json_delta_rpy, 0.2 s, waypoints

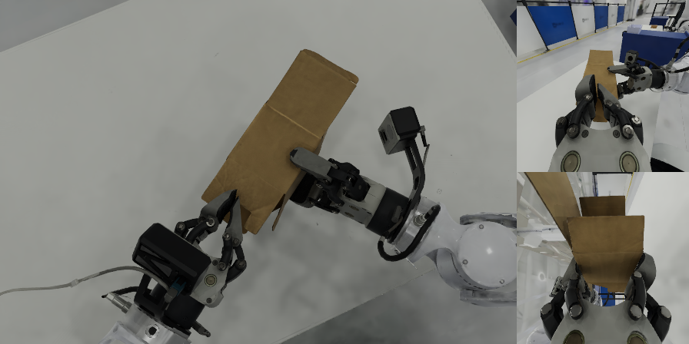R 378 -89 170, 81 59 -1, -1 0 -100, 92. L 357 1 238, 51 -86 1, -86 -51 0, 0. Camera 222 36 908, 22 -11 -97, -44 -90 0

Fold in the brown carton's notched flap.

{"right": {"grip": 0.83}, "left": {"position": {"x": 5.8, "y": -7.7, "z": -22.1}, "rotation": {"roll": -0.3, "pitch": -0.2, "yaw": 0.1}}}
